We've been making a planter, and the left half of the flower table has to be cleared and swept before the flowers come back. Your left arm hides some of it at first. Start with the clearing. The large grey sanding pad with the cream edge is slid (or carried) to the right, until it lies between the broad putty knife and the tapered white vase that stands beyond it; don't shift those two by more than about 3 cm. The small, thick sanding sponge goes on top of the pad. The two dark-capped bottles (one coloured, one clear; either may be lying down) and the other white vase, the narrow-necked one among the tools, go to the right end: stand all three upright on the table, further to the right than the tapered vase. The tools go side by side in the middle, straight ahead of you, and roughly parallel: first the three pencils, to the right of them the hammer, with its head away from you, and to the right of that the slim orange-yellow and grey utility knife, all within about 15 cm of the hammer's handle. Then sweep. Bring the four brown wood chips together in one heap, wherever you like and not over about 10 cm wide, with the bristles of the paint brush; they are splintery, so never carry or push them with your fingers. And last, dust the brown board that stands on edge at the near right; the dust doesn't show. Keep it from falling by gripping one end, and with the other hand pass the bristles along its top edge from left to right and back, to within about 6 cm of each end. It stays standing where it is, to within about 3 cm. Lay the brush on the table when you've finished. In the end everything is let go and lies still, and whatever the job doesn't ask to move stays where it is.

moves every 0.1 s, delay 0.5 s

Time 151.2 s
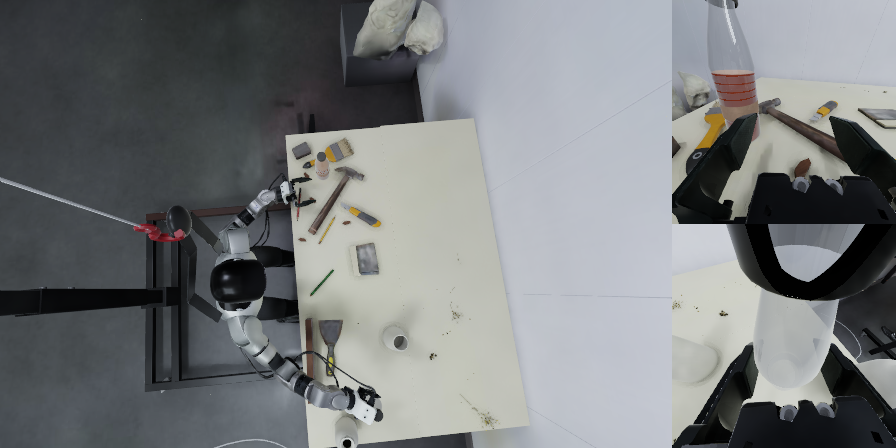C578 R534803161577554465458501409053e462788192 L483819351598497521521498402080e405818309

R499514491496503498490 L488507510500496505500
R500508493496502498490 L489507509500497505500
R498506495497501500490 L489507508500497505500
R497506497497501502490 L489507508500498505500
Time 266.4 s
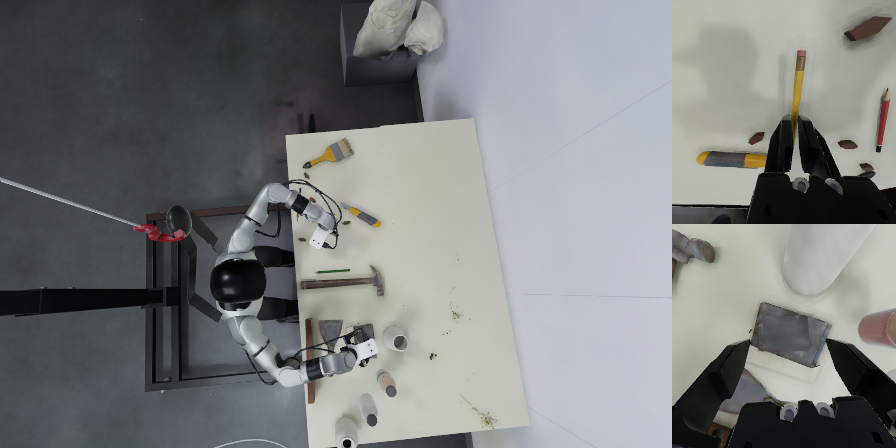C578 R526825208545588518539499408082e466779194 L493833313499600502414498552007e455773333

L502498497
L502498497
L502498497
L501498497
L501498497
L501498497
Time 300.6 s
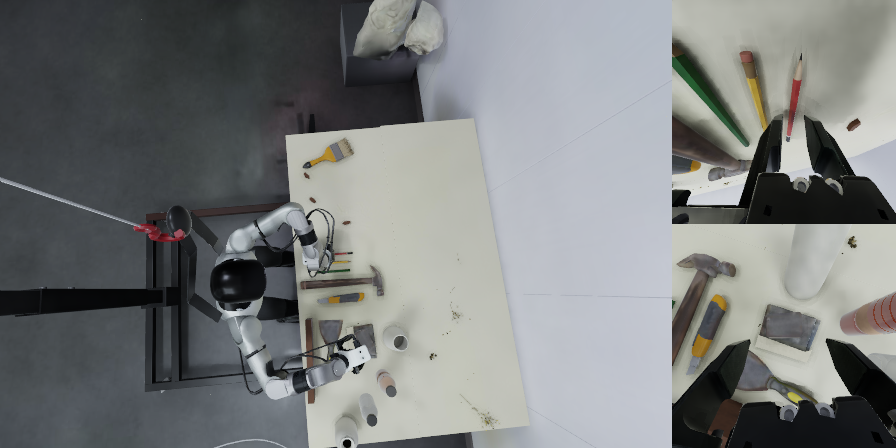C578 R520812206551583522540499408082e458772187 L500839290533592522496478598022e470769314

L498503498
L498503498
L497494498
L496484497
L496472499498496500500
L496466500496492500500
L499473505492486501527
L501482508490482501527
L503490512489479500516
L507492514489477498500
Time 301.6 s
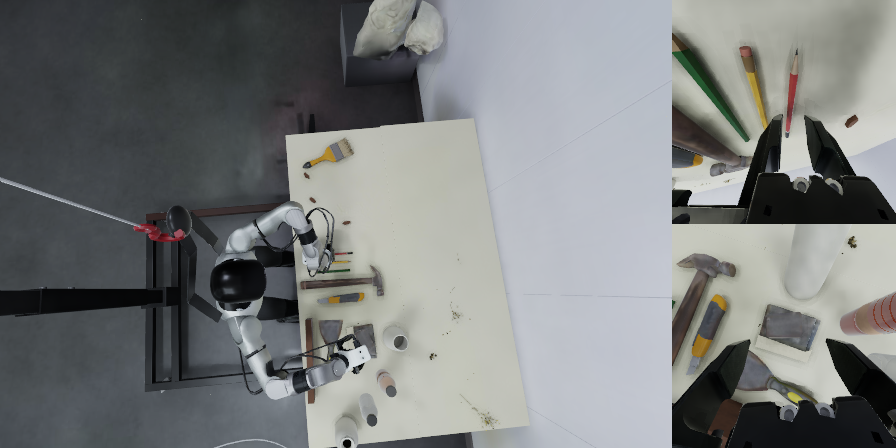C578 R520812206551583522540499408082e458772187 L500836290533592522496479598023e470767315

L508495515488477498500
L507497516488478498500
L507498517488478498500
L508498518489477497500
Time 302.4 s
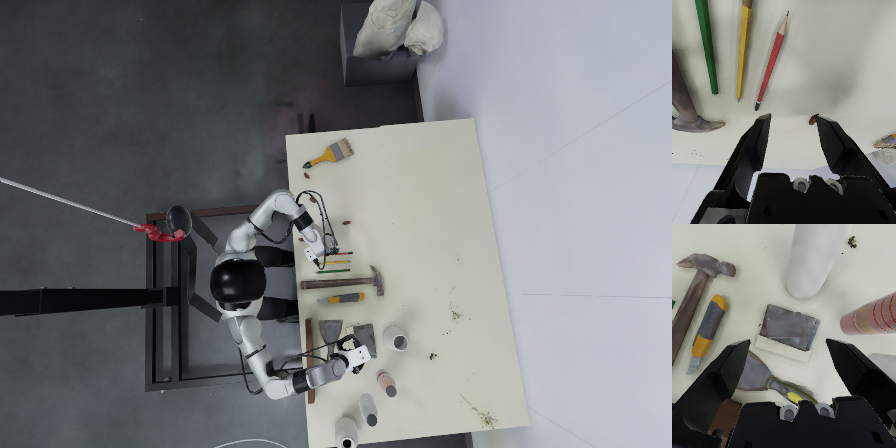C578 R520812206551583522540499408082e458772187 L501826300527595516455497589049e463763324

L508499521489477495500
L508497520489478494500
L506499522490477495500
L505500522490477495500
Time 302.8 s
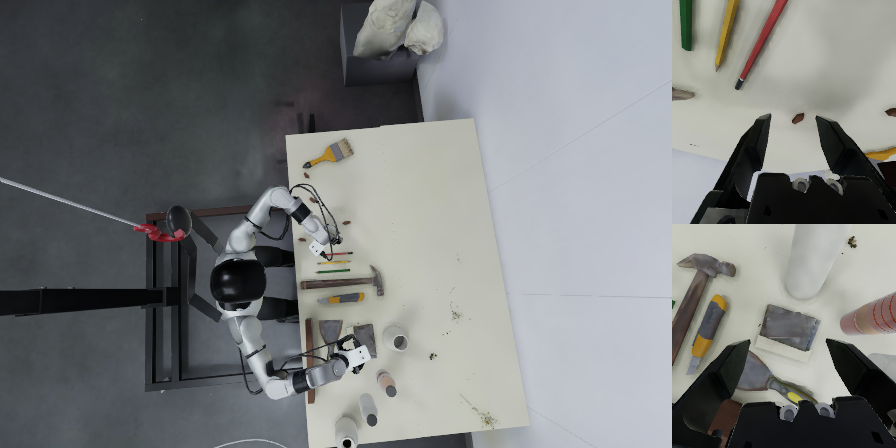C578 R520812206551583522540499408082e458772187 L503827307526596513433508574049e459764328

L505500522490477494500
L504500523490477494500
L504499523490477494500
L503499524490476494500
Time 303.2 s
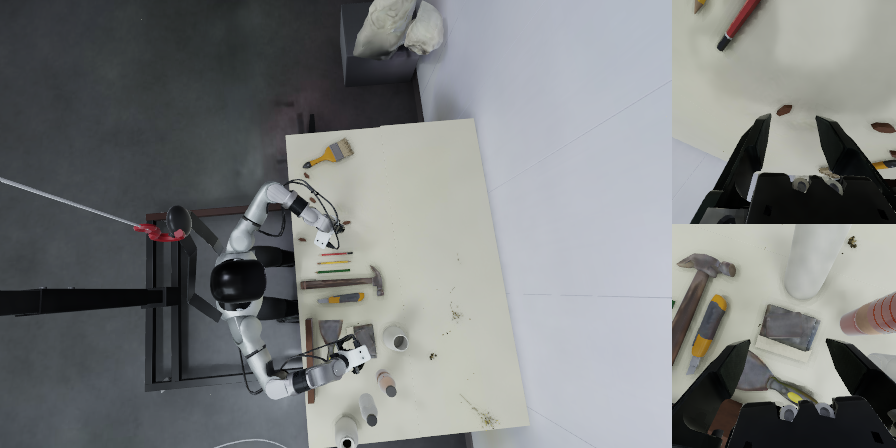C578 R520812206551583522540499408082e458772187 L504828316527596509415519549049e454767333

L502499524491476494500
L501499524491476494500
L501499525491477494500
L500499525491476493500
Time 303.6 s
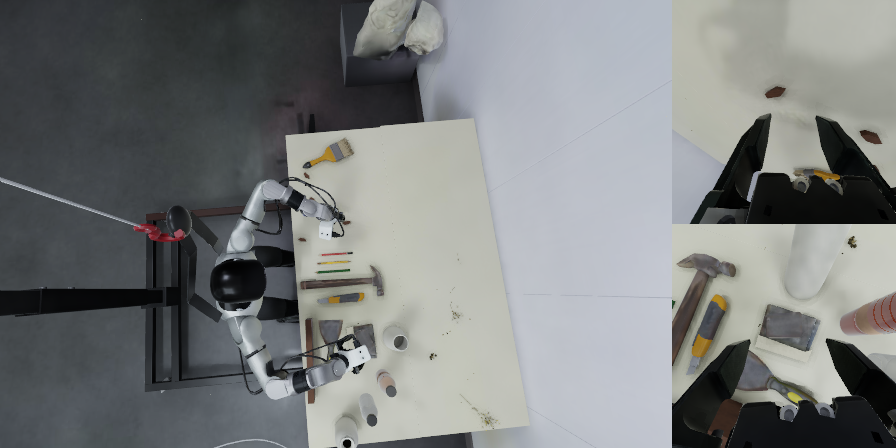C578 R520812206551583522540499408082e458772187 L505829324530595508407527527049e451767335

L500498525491476493500
L499498525492476493500
L498498525492476493500
L497498525492476493500
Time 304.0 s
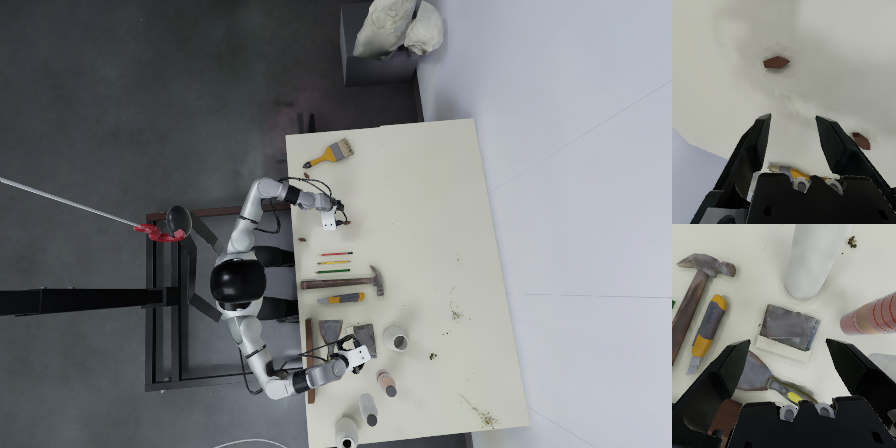C578 R520812206551583522540499408082e458772187 L505830332533594508406533498049e448768337

L496498525492476493500
L495498525493476493500
L494497526493475494500
L494497526493475494500
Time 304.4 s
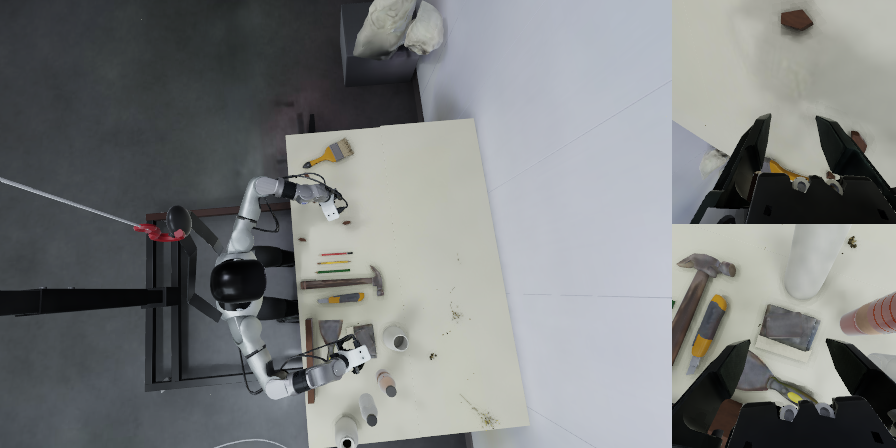C578 R520812206551583522540499408082e458772187 L503830342537592509414538467049e444769338

L493497526493475493500
L492497525493475493500
L491496525493475493500
L491496525493475493500
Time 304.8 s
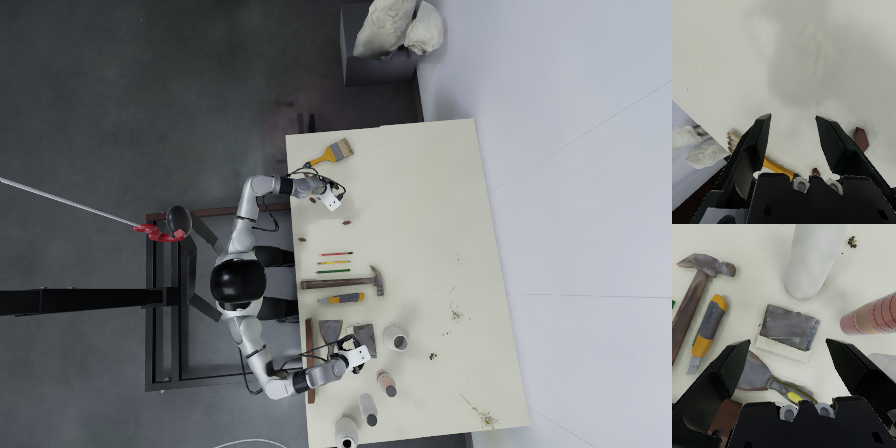C578 R520812206551583522540499408082e458772187 L501830350540591513429540442049e442769339

L489497525494475493500
L488497524494475493500
L488496523494475493500
L487495523494475493500
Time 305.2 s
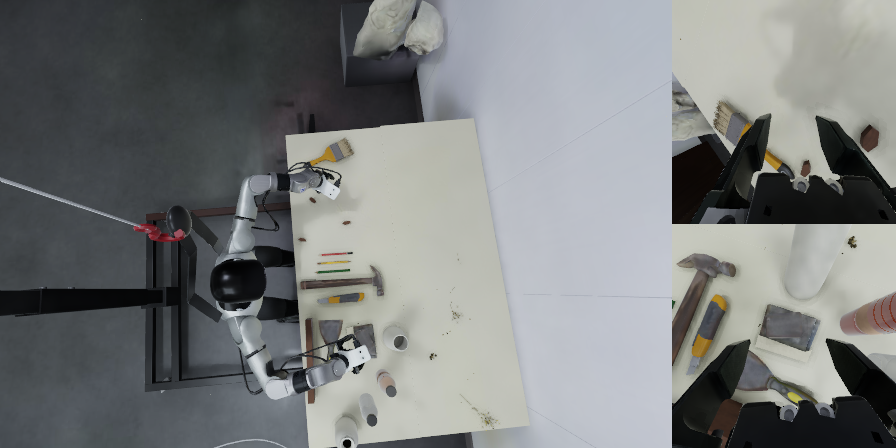C578 R520812206551583522540499408082e458772187 L499830358542589517447539425049e440769339

L486495523494475494500
L485496523494475494500
L485496523494475493500
L484495522494476493500
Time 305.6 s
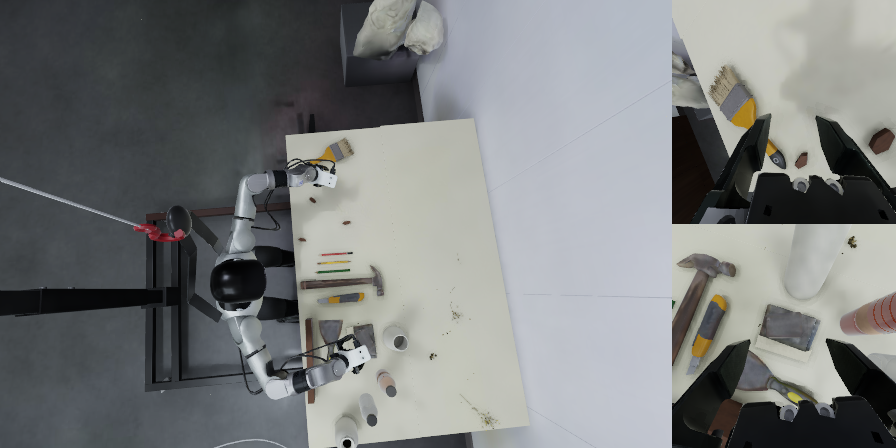C578 R520812206551583522540499408082e458772187 L495829366542587524476536410049e438769340

L489496516496482495500
L490496513497485496500
L490497513497486497500
L490498511497487497500
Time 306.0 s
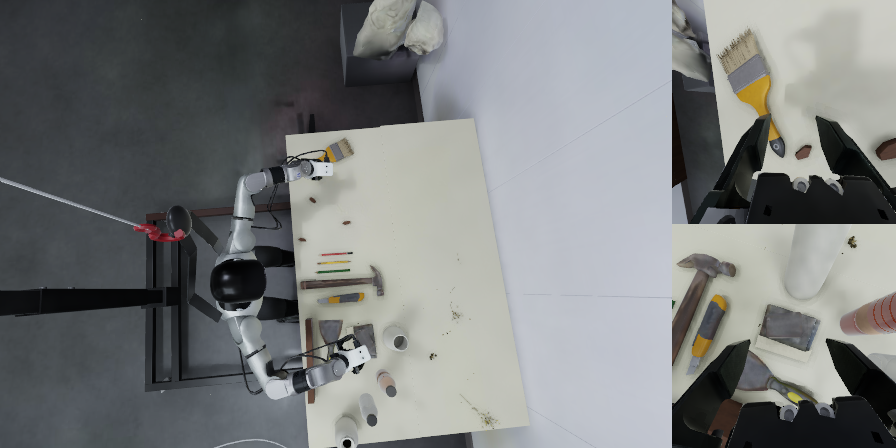C578 R520812206551583522540499408082e458772187 L491828372541586529501532405049e436768340

L490497512498488497500
L492498508498491498500
L492497509498491498500
L491498510498490498500
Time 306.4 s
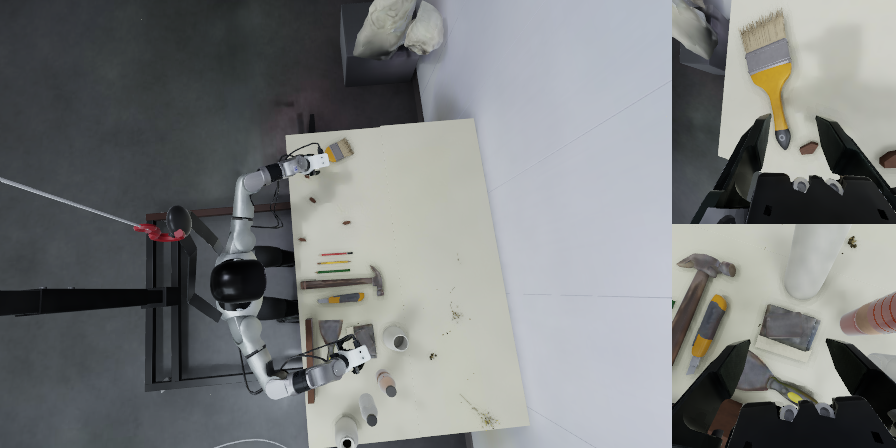C578 R520812206551583522540499408082e458772187 L488827377539586533521527406049e435768340

L491498510498489497500
L492498509499491498500
L495498506499494499500
L496498505500497499500
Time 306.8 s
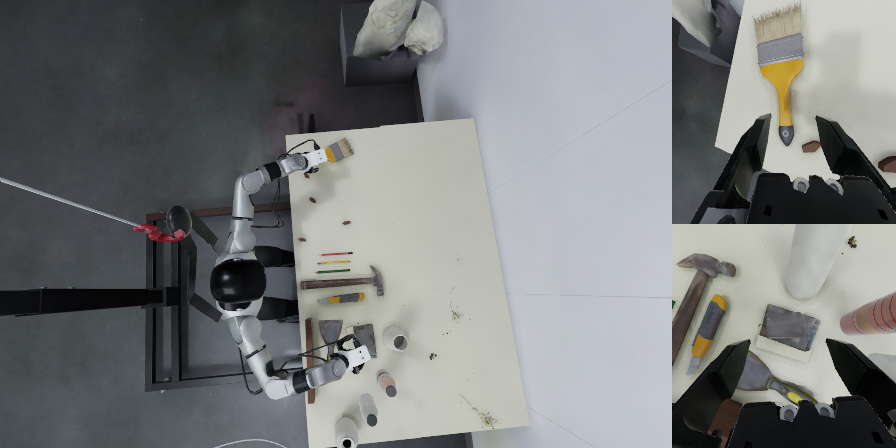C578 R520812206551583522540499408082e458772187 L486827380538586535531524408049e435768340

L496498504
L498499502
L498499502
L497499503
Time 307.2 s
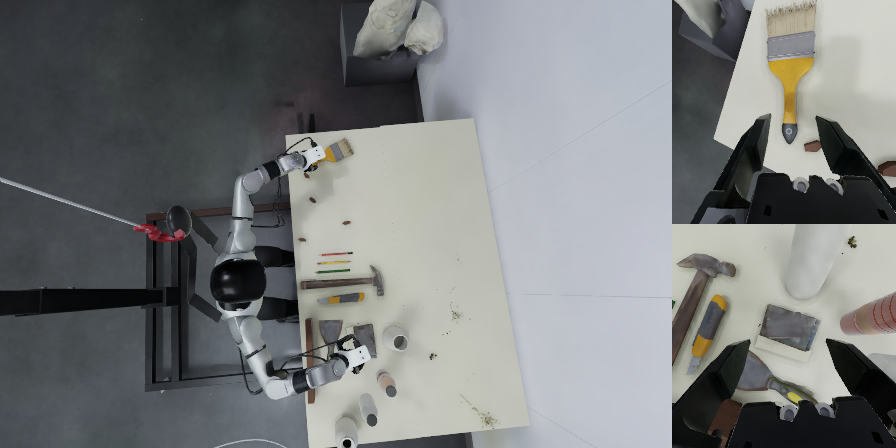C578 R520812206551583522540499408082e458772187 L484826382537585537539522410049e434768340

L497499503
L497499503
L497499503
L497499503
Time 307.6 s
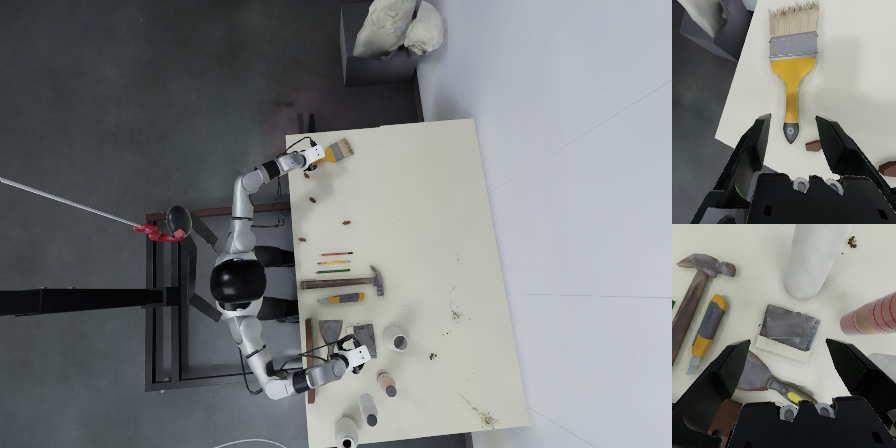C578 R520812206551583522540499408082e458772187 L484826382537585537539522411049e434768340

L497499503
L497499503
L497499504
L498499503
L498499503
L499500502
hold
L500508504
L502516506
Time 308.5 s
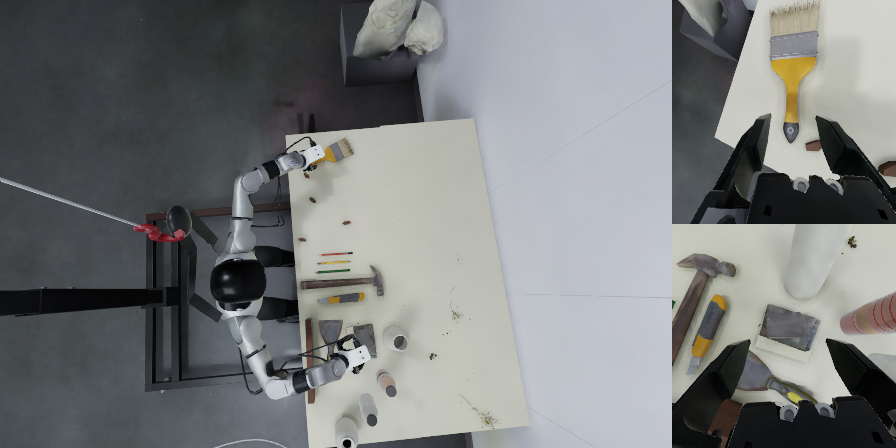C578 R520812206551583522540499408082e458772187 L484826382537585537540521411049e434768340

L503524509
L503527511
L502524511
L501519510
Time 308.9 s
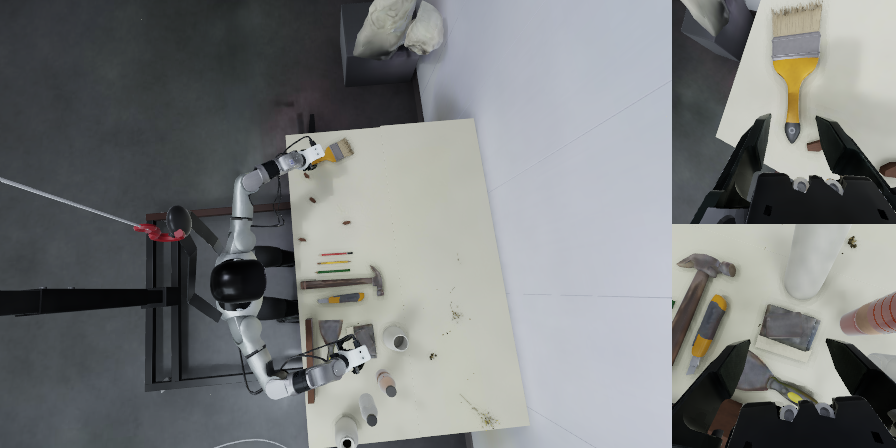C578 R520812206551583522540499408082e458772187 L484826383537585537540522411049e435768340

L499512509
L499509507
L496508503500498502460
L494508501499499503460
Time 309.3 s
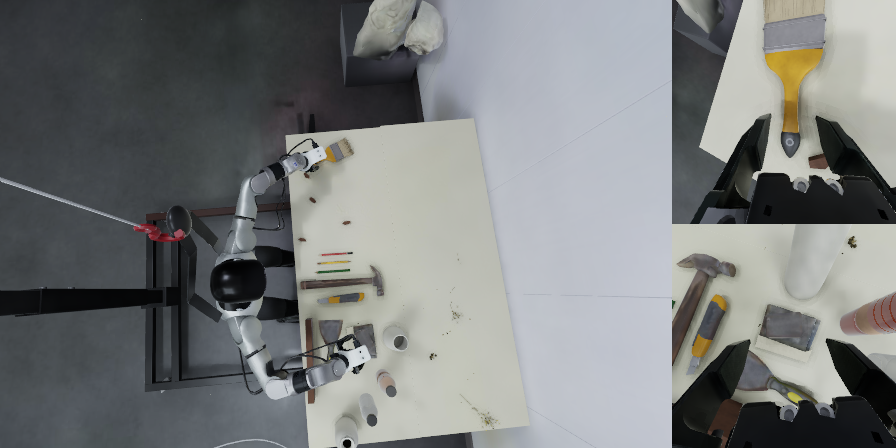C578 R520812206551583522540499408082e458772187 L486835384537586536539521411049e439773340

L492507500499499504464
L492505502500499503480
L492505501500499503480
L492505501500499503480
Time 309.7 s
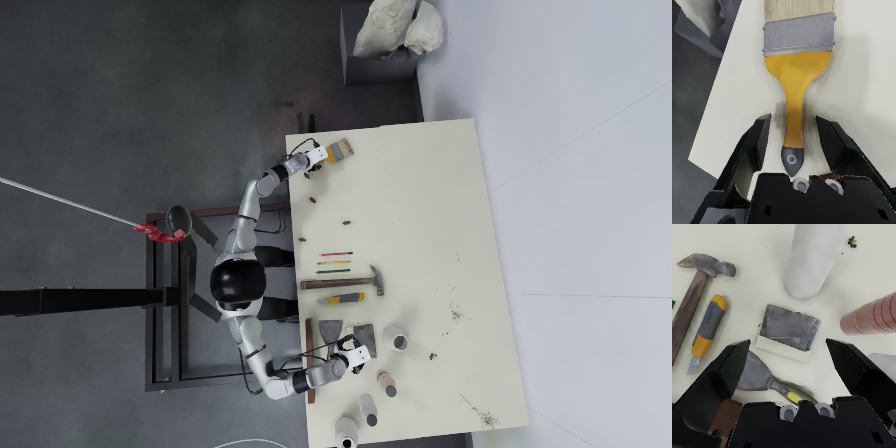C578 R520812206551583522540499408082e458772187 L488839386540584538541520411037e442778339

L492502501500499504490
L492498501500499504490
L492491501500499504490
L493484502
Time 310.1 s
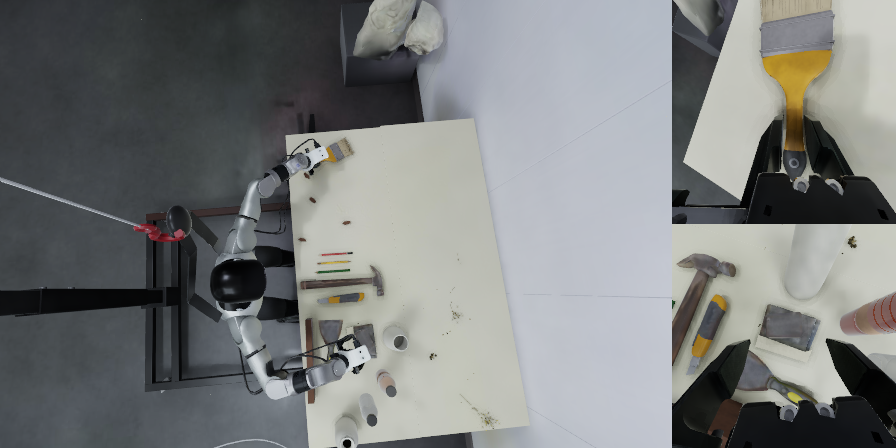C578 R520812206551583522540499408082e458772187 L488839386540584537541520411021e443778339

L496479503
L496478503e492491502
L496486502e494496502
L498492502
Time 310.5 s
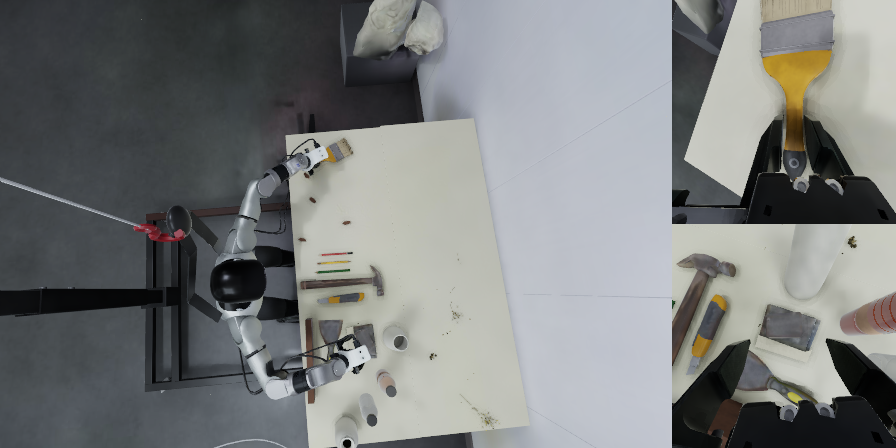C578 R520812206551583522540499408082e458772187 L487838385538585536541519411021e442777339

L500495502
L499497503
L497498503
L497498503
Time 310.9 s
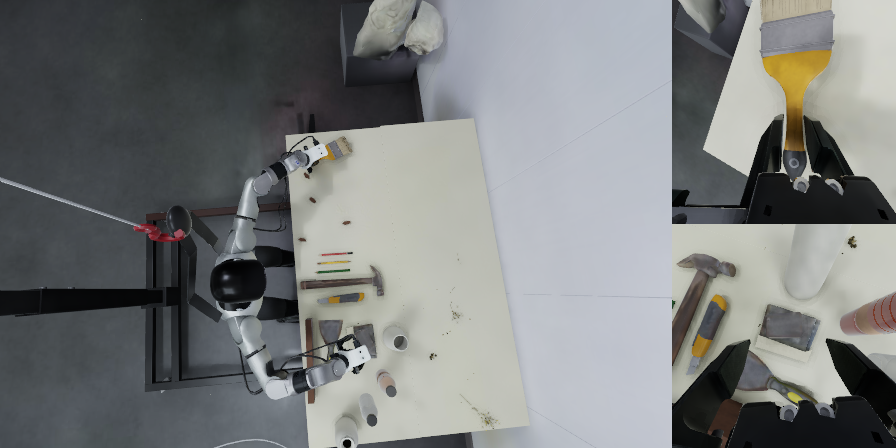C578 R520812206551583522540499408082e458772187 L486832385536586536541520411021e441774340

L498499503
L498499503
L497498503
L498499503
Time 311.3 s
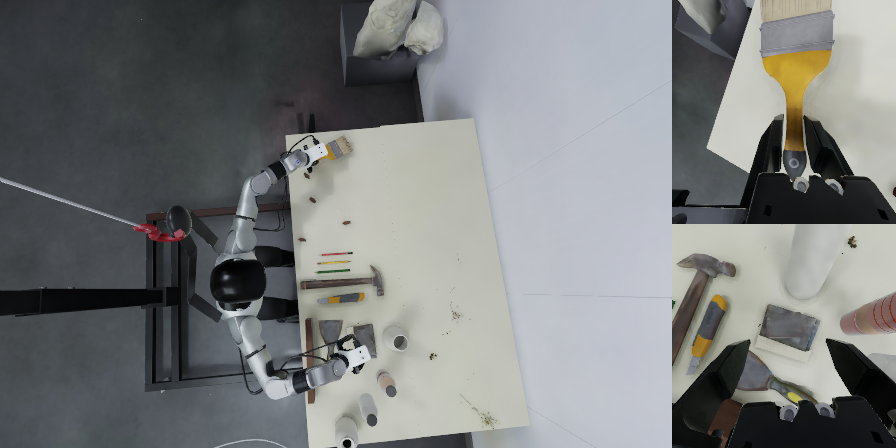C578 R520812206551583522540499408082e458772187 L487831385537586536541520411021e440774340

L498499503
L498499503
L498499503
L498499502
L498499502
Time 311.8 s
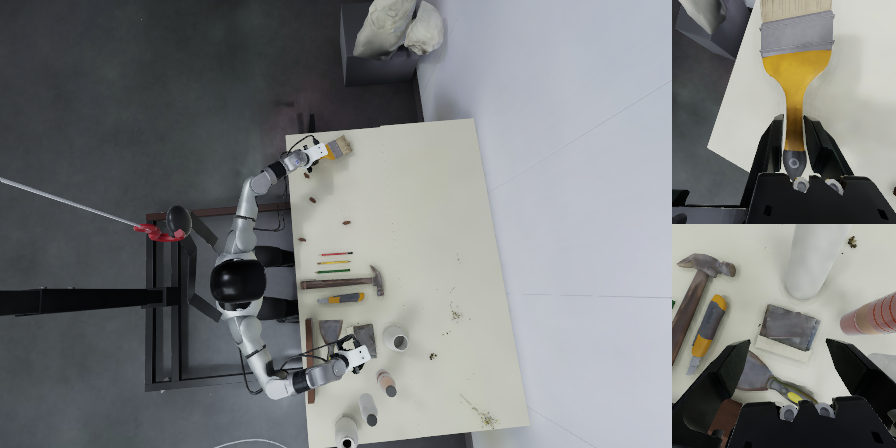C578 R520812206551583522540499408082e458772187 L487831385537586536541520411021e440774340

L498499502
L498499503
L498499503
L497497505502502501490
L495495506504505502490
L492491510507510505490
L490488512509515508490
L489488512510518511490
L488487513510519512490
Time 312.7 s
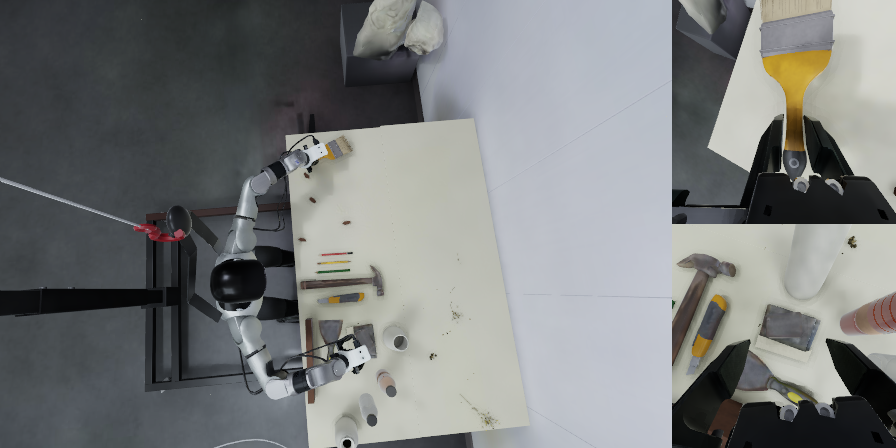C578 R520812206551583522540499408082e458772187 L486831385537586536541520411021e440774340

L486486512510518513490
L486486512510518513490
L485485511510518513490
L486486509509519514490
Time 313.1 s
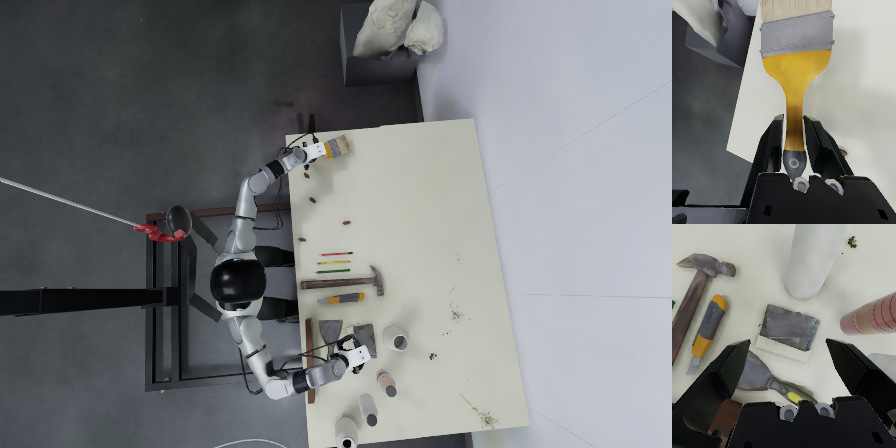C578 R520812206551583522540499408082e458772187 L484828388537585537528528408021e438772340

L487485508509518514490
L487485508509518515490
L486484507509517515490
L486484506508517516490
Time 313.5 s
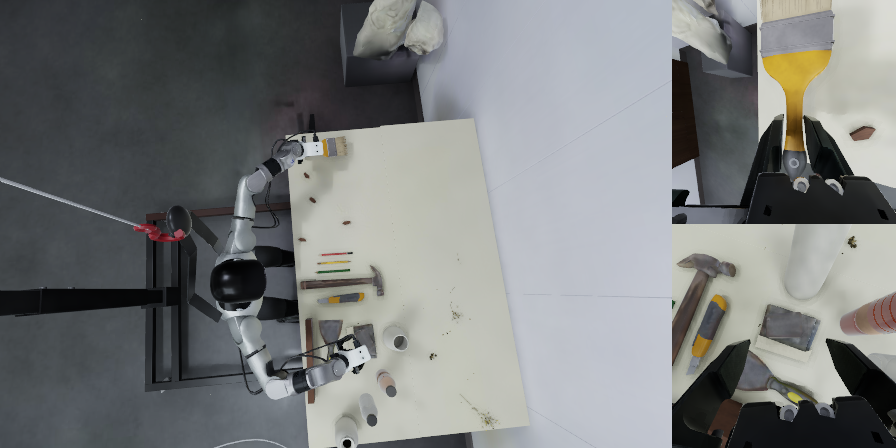C578 R520812206551583522540499408082e458772187 L480823392534586539503541409021e437770340

L486484505508517516490
L487484505508517517490
L486484505509516517490
L487485505509516517490
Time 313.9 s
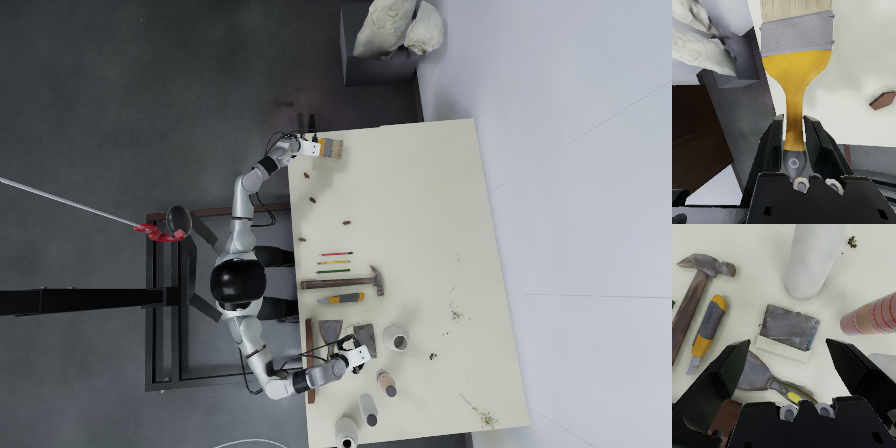C578 R520812206551583522540499408082e458772187 L476816394529587541473548417021e434767340

L487485504508516517490
L490486502508516517490
L491484502508515517490
L490485501508515517490
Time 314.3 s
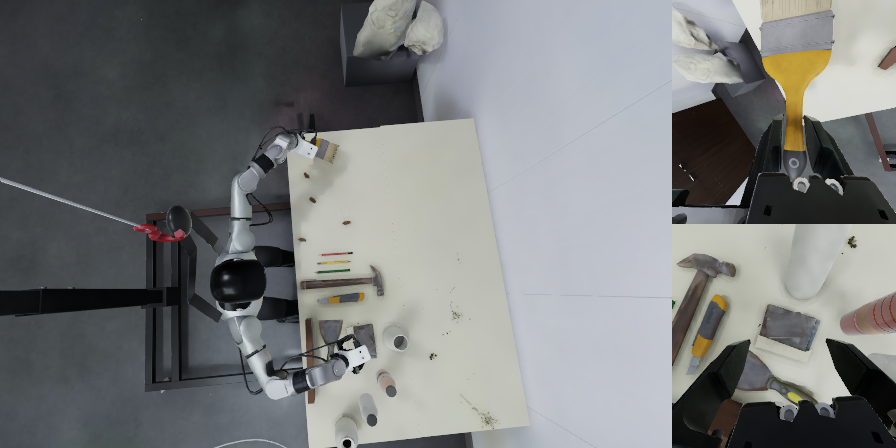C578 R520812206551583522540499408082e458772187 L473810395522587544448549429021e432765340

L493487499507516517490
L493489499507515517490
L496492498507515518490
L497494497506515518490
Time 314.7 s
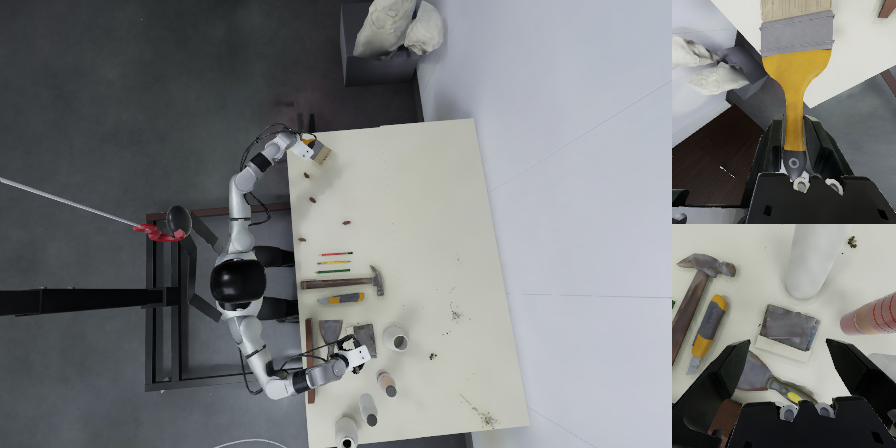C578 R520812206551583522540499408082e458772187 L468805396514586549428543446021e431764340

L498498496505514518490
L500502495504514518490
L502504495503511515490
L503503496502509511490
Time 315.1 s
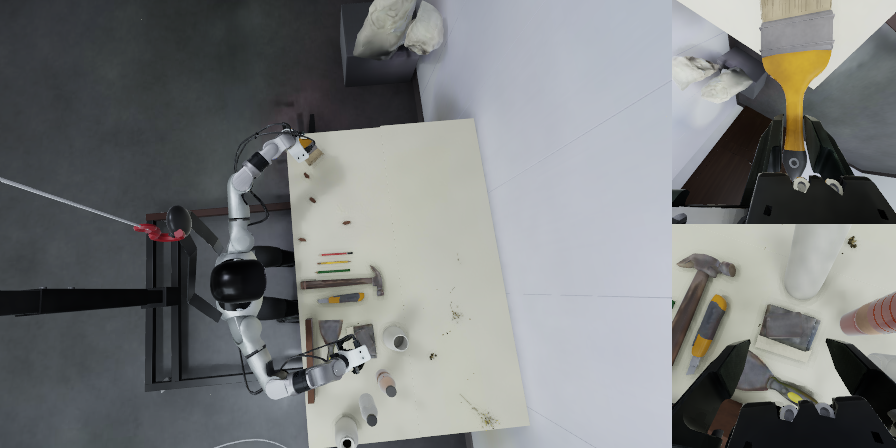C578 R520812206551583522540499408082e458772187 L466801396508584553414532461021e430763340

L502502497501505506490
L502501498500503503490
L503501499
hold
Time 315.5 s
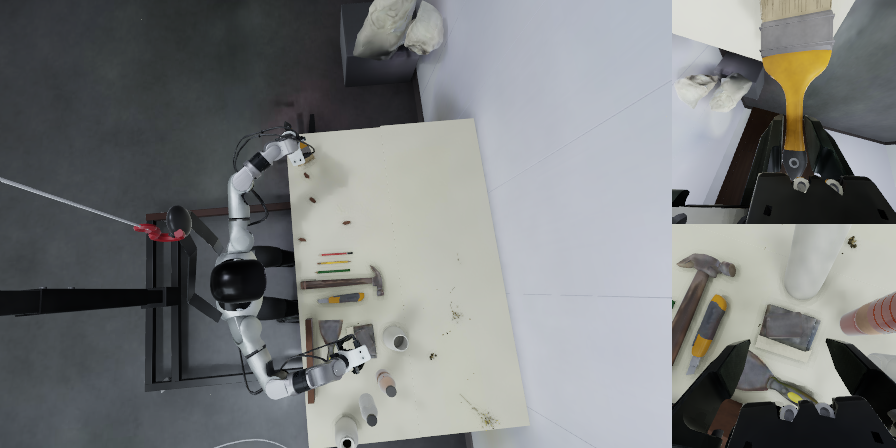C578 R520812206551583522540499408082e458772187 L465801395499582557403513479021e430763340

hold
hold
hold
hold
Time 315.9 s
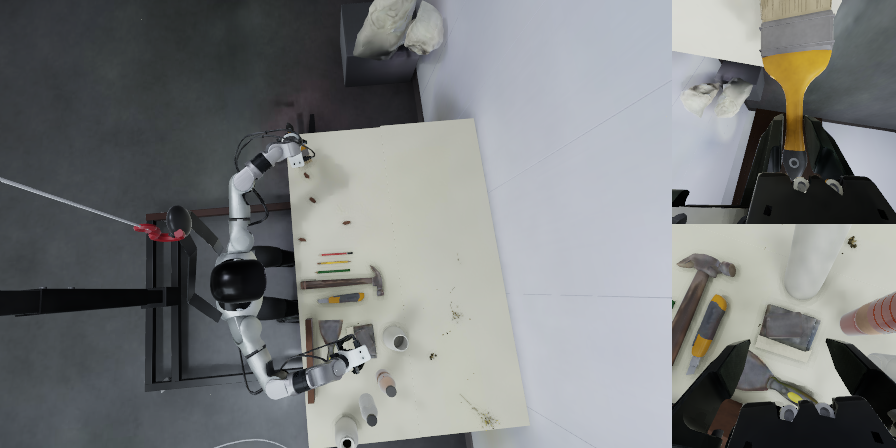C578 R520812206551583522540499408082e458772187 L465802394497582558402508484021e431763340

hold
hold
L500504499
L501509499
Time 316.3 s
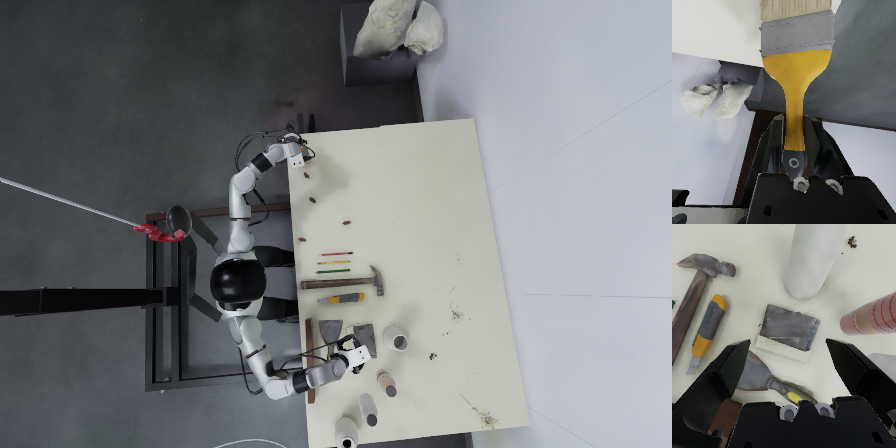C578 R520812206551583522540499408082e458772187 L465802394497582558402508484021e431763340

L502516498
L501520497
L502518497
L501514498
L500509497498499499490
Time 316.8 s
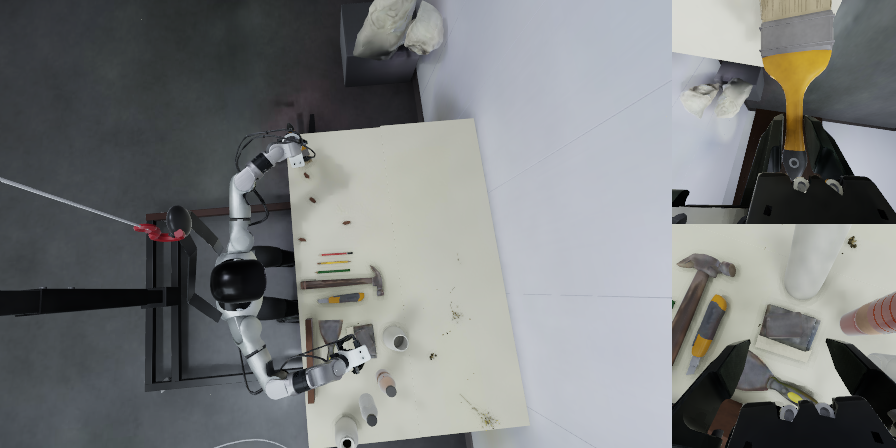C578 R520812206551583522540499408082e458772187 L466802394497581558402508484021e432763340

L502508494495499498490
L503510490490500496490
L503512488486499495490
L504516484482499494490
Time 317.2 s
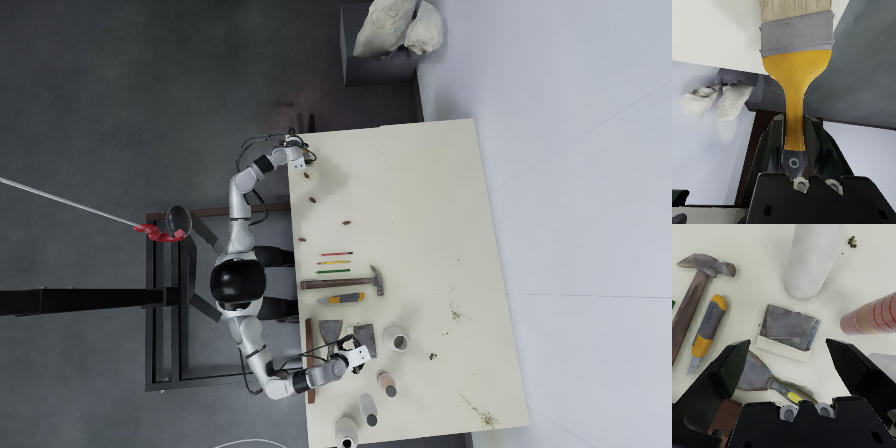C578 R520812206551583522540499408082e458772187 L466807394497581559401507485021e431764340

L506519480480499492490
L507522475478500492490
L509522473478500491490
L517515472484506493490
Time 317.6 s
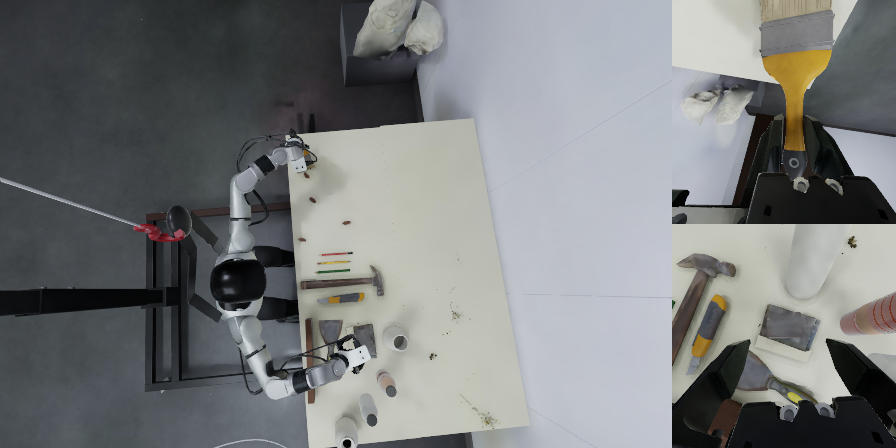C578 R520812206551583522540499408082e458772187 L467810392499585553402509484021e432765340

L523509471490512496490
L528504471496517498490
L531502470498519499490
L526501468499515500490
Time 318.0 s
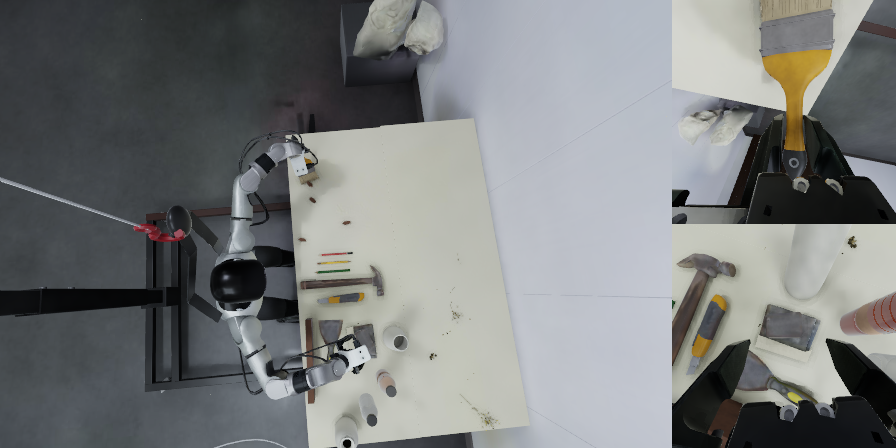C578 R520812206551583522540499408082e458772187 L470817383507595530403513480021e434766340

L521501466500509500490
L517501463500504500490
L516500462
L515500461
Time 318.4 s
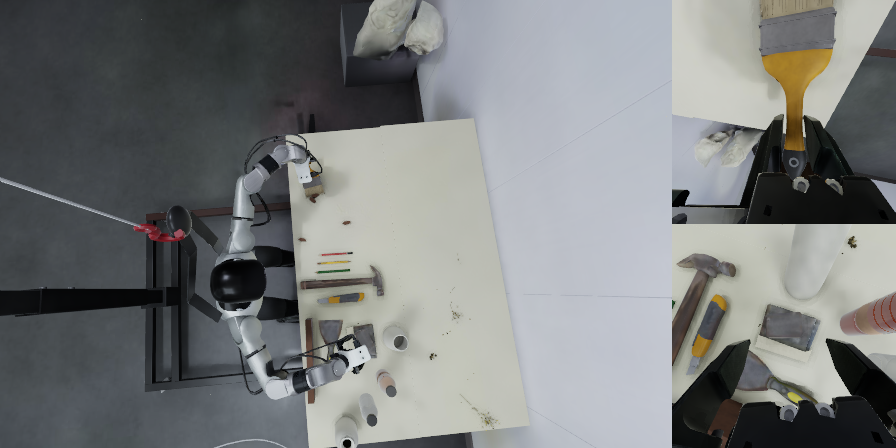C578 R520812206551583522540499408082e458772187 L479820373514597520401515496021e436767340

L514500462
L513500467
L512500470
L509499479
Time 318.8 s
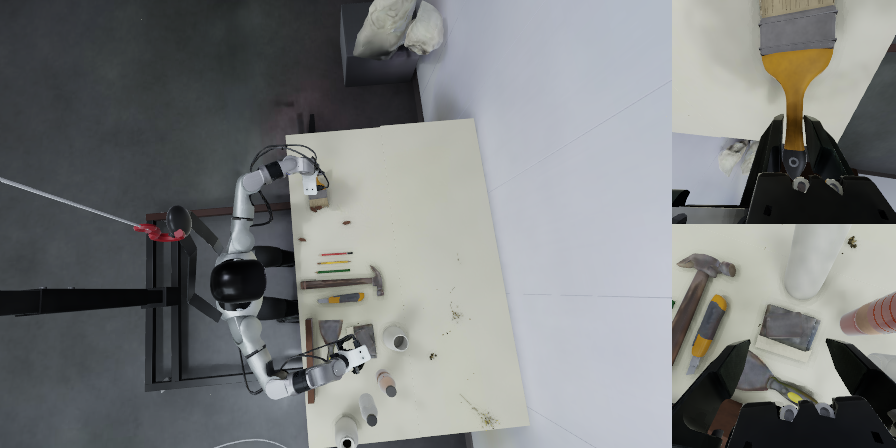C578 R520812206551583522540499408082e458772187 L485820361515597518401514505021e436766340

L507499485
L504495493
L502491498
L500484503
